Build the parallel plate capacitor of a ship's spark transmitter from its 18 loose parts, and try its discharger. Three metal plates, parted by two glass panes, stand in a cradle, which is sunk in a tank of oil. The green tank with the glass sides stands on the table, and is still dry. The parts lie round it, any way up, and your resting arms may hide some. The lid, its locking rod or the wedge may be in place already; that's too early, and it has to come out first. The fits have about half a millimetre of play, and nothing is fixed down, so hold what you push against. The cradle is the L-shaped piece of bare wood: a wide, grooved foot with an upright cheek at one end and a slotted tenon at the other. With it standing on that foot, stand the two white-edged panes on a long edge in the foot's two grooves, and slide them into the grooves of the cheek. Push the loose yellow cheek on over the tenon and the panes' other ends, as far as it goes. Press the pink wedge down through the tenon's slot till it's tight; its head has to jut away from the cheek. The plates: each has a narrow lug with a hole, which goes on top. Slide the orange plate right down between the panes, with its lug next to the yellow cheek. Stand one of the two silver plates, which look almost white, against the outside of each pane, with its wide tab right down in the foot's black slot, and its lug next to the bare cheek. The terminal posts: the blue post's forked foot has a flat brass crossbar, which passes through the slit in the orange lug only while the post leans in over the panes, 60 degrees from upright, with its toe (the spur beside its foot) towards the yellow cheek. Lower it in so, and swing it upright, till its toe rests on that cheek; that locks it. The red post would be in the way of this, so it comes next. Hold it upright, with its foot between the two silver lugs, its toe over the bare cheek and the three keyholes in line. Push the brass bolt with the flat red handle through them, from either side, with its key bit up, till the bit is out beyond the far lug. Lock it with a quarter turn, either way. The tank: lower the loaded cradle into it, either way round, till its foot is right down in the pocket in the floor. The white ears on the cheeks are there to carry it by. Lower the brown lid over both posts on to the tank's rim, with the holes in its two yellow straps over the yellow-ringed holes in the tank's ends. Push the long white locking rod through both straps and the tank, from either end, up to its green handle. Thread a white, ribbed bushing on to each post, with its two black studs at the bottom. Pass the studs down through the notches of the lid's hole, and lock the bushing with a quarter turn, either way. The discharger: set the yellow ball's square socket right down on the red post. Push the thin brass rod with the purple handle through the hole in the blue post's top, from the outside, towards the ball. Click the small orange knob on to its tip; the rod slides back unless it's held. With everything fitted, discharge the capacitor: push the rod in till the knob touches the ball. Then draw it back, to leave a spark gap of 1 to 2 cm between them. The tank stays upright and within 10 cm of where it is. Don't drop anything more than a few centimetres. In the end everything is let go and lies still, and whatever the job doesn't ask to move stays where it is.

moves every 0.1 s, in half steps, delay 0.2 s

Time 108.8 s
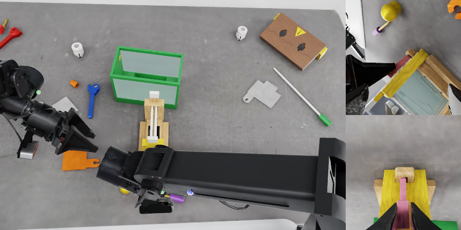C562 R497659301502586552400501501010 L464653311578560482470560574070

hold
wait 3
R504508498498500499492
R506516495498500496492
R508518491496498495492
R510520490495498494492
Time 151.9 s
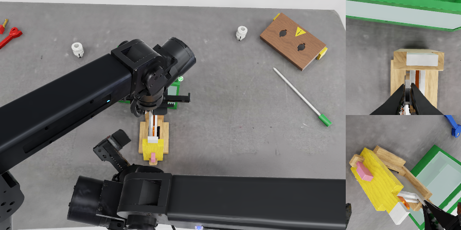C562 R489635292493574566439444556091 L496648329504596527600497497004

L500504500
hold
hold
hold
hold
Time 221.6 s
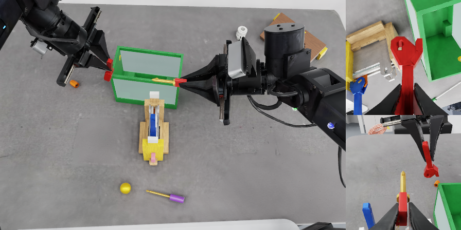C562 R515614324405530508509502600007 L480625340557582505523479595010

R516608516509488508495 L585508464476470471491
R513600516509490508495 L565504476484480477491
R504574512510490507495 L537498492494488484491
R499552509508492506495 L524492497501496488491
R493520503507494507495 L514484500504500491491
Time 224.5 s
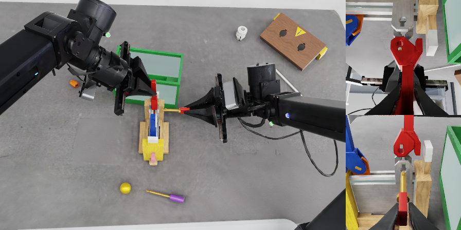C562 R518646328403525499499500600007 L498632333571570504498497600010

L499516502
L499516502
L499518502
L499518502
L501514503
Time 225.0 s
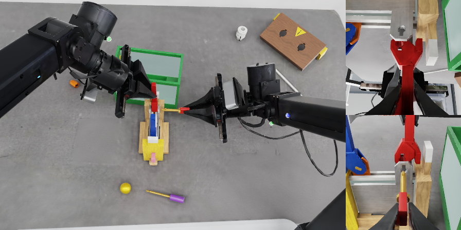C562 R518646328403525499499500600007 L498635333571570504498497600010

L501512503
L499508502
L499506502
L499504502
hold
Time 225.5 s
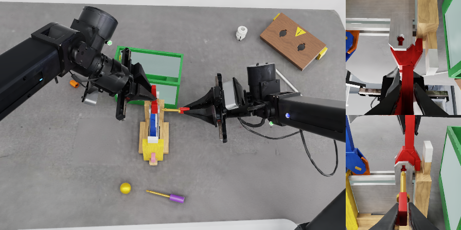C562 R518646328403525499499500600007 L498637333571570504498497600010

hold
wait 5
R497500501
R496500499499500497495 L500500500502500504491
R492500502 L502502501
R490500500 L500502500503500507491
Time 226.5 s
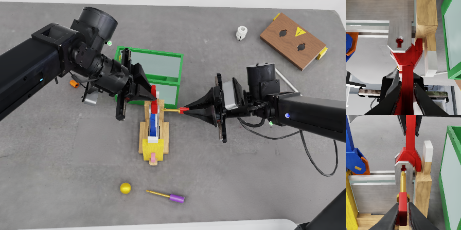C562 R518646328403526499499500600007 L498637333571570504498496600010

R488500499
R487498501
R487500501
R486500500
R484500501
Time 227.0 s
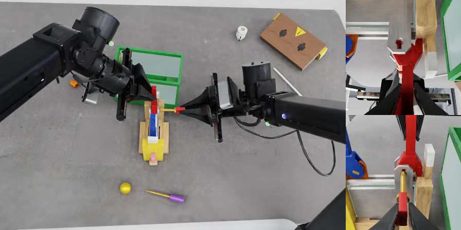C562 R515646328404527499499500600007 L498637333569572505498495600010

R483500500
R483500500
R484500501
R490500500
R490500500
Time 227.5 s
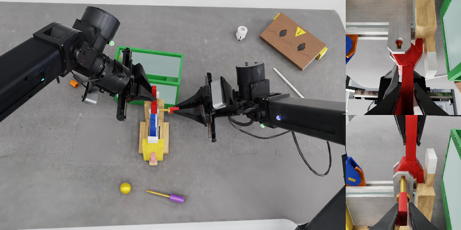C562 R512646328404527499499500600007 L498637333569572505498495600010

R486500500
R487500501
R487500501
R486498500
R486498500
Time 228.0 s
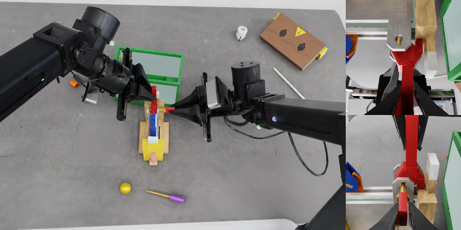C562 R509646328404527499499500600007 L498637333569572505498495600010

R489500502
R492500502
R494500501
hold
hold
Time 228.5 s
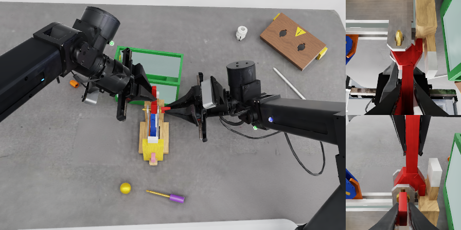C562 R507646328404527499499500600007 L498637333569572505498495600010

hold
R499500502506500502495
R499500502513500502495
R499500502529500500495
R499500502540500498495
R501500503550502498495
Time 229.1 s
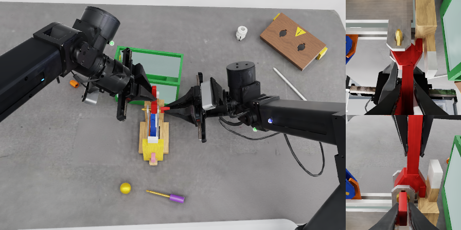C562 R507646328403526501499493600007 L498637333569572505498495600010

R502500501557502498495
R501500503562502499495
R501500503563500500495
R501498503562500499495
R500498500562500499495
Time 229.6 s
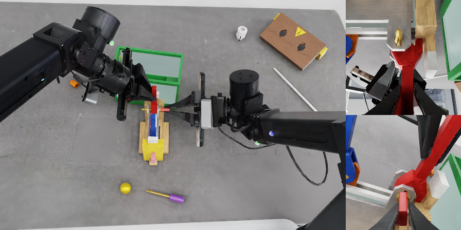C562 R507647327404523512499451587007 L498637333569572505498495600010

R500498500563500500495
R500498500563500500495
R500498500562500499495
R500498500562500499495
R500498500563500500495
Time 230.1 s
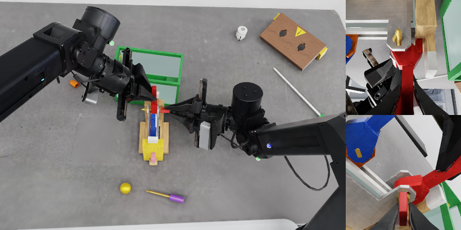C562 R507648327404515522499416554007 L498637333569572505498495600010

R500498500563502500495
R500498500556502500495
R501498498549502500495
R501498498534500499495
R501498498524500500495
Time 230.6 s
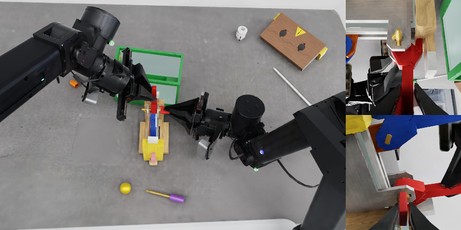C562 R507649327404504526499401511007 L498637333569572505498495600010

R501500498513500499495
R501500498507500500495
hold
hold
hold
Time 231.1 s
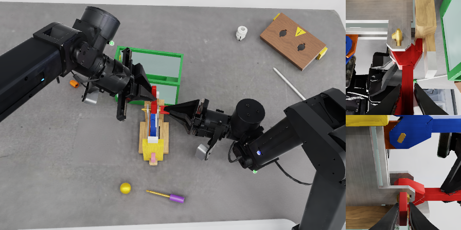C562 R507649327404502526498400500007 L498637333569572505498495600010

hold
R501500498500500500514 L503500499500500500514
R501500498500500500511 L501500498500500500511
R500500500500500500507 L500500500500498500508
hold
hold
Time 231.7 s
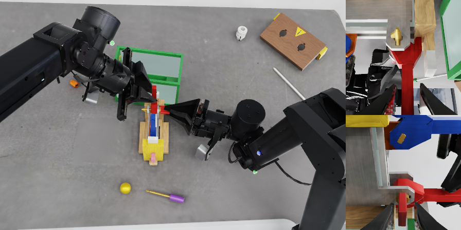C562 R507649327404501526498400499016 L498637334569572505498494600020

hold
R507500497 L496496499
R512500496 L491492499
R525492488496504502500 L477478499
R538484483492508504500 L466466501
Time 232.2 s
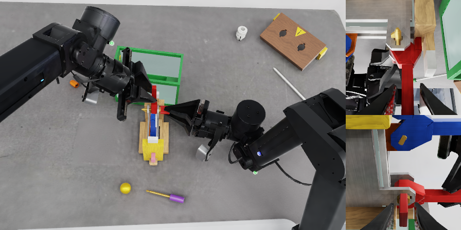C562 R507649326403502526498400500016 L498637333569572505498495600020

R538460470481518514517 L467464499
R534442460473528522517 L475470495
R528426456463538533514 L488484492
R523420455454544539507 L496492495
R522426461452546538500 L502496497
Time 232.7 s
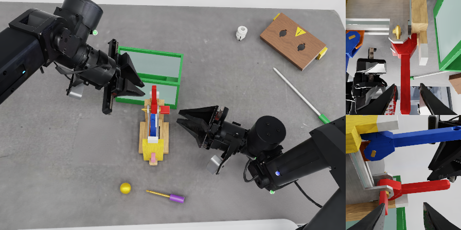C562 R515639316409496541511402514035 L491631334568573506497495600020

R524442468452546535500 L502496497
R525458471452542530500 L501496498
R524464473455540527500 L501496498
R523468474456538526500
R523466477457540524500
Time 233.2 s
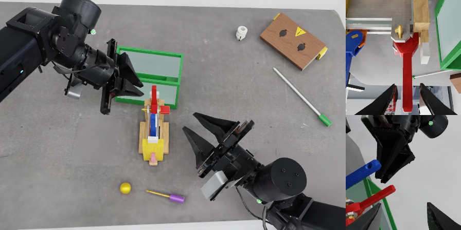C562 R516621303428491569544417535038 L491630333569573506497495600020

R514484483455542527500
R503500488452544530500
R489522495453546533500
R479532498456548536500
R474538499462544534500
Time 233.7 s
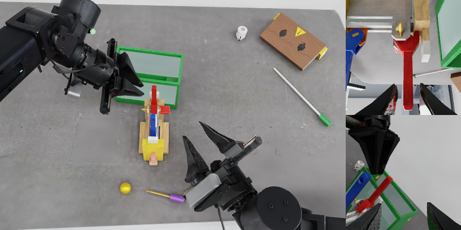C562 R514617297453507588570443542038 L491630333569572505497495600020

R476536500467540533500
R477534501471536531500
R480532501474532528500
R483530500476530525500
R483530500477528523500
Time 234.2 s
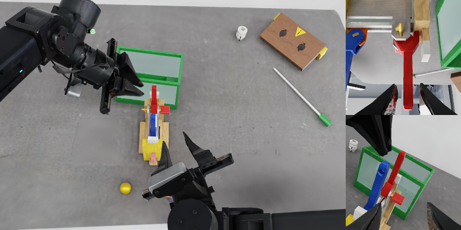C562 R505625298477524594590469530038 L491630333569572505497495600020

R481532499476530525500
R478534500475530526500
R481536499474530524500
R481534499474530524500
R488526499480526518500
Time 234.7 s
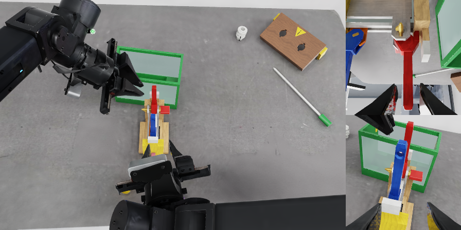C562 R497632298491541591598490514038 L491630333569572505497495600020

R496518499487520513500
R500508500494512505500
R502500501499506502500
R503496502
R503496502
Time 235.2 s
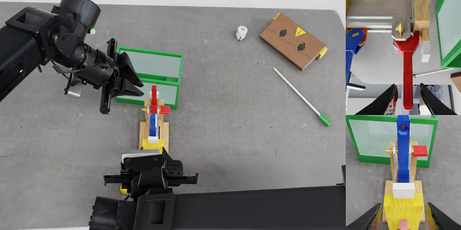C562 R495636298499550587600500501038 L491630333569572505497495600020

R501496503
R501496503
R501496503
R502496501
hold
hold
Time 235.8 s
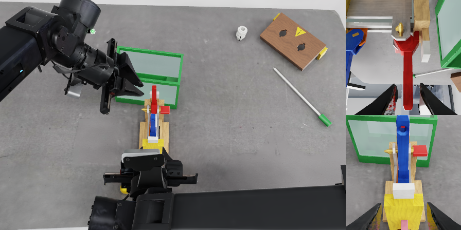C562 R495636298499550587600500501038 L491630333569572505497495600020

hold
hold
hold
R499506509
R500510517
R499514523
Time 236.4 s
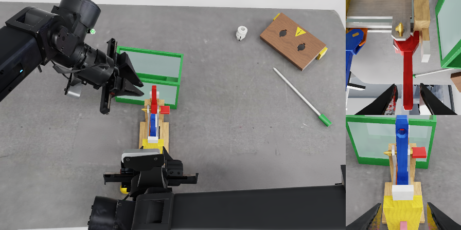C562 R495636299500549587600500500038 L491630333569572505497495600020

R499514523
R496514519
R497510512
R494508508
R496510509
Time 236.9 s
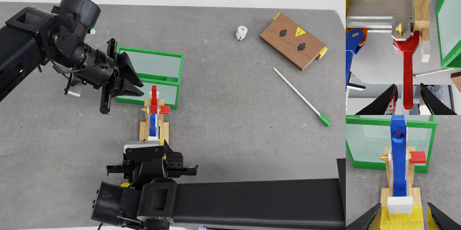C562 R496639304501548588600499499038 L491630333569572505497495600020

R498512511
R497510508
R497510508
R496510509
R497508505498498503462
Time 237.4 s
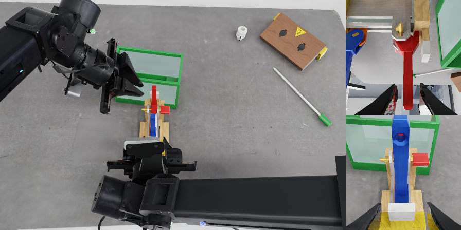C562 R496640307501548587600499499038 L491630333569572505497495600020

R497506501498496503462
R497504498497496501477
R497504498497498501479
R497504498497498501479
R498504499497498501479
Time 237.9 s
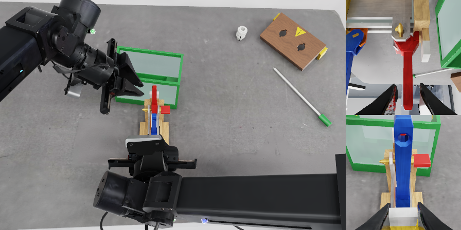C562 R496641307500548588600500500022 L491630333569572505497495600020

R497504498
R497504498
R498504499
R498504499
R498504499
R498504499
hold
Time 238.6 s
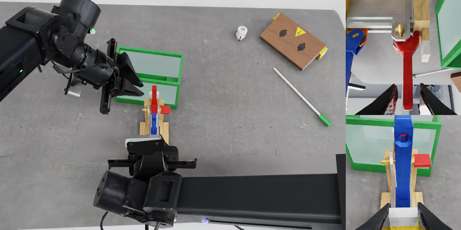C562 R496641307500548588600500501022 L491630333569572505497495600020

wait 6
R498498499 L500486500
R498494499 L502472501
R503490499499492502490 L497454498499500497500
R506486499500484500490 L490446493498498496500
R509484501503474499490 L474448485497494486515
R511484502506468499490 L461452476497490479515
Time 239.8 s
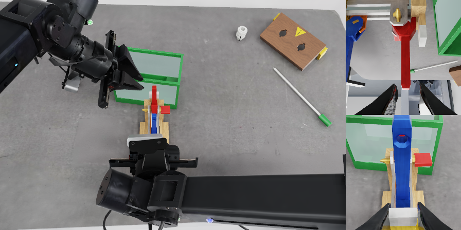C562 R497640307495551586600501505022 L491622334570571506497494600020

R511482505506464499490 L450484473499488473512
R509482508507464500490 L447514471500486468505
R503482507507476500490 L470516484500490478500
R498482506507478500490 L483526493504494483500
R503482507506474502490 L484546491506496485500
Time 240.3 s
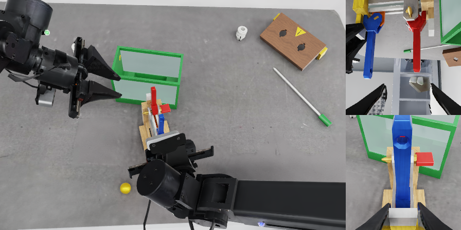C562 R501640307472551581595500532022 L479621328581557513486497599038

R503482507505476503490 L484550491502496487500
R502482508506474502490 L491552499504496491500
R503482509505468503490 L498558496505498493500
R500482507505474503490 L499546497
R498482506505472503490 L501530503
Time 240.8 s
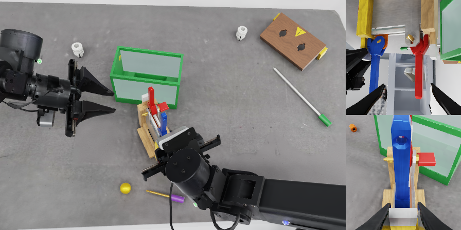C562 R505640309457551574587500550022 L476634325585551515483498599038

R500482507507464505490 L501526503
R502482508507458505490 L500518500
R500482507505456503490 L500504500
R499482509505456503490 L502498501
R497482508505456503490
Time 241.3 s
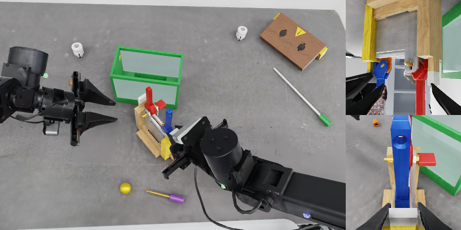C562 R509640312440551561571501570022 L476640325585551516483497598038

R495482507505454503490
R494484505505454503490
R492484504505452503490
R492484502504452505490
R492484502504452505490
